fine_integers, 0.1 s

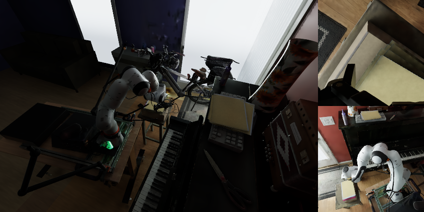R 443 -297 21, 0 0 -100, -46 89 0, 88. Camera -556 -518 1102, 69 17 -70, 23 -97 0
44293,-29728,2106,-7376,30523,15,8808

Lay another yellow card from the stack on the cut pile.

44140,-29536,2014,-7488,30525,62,8832
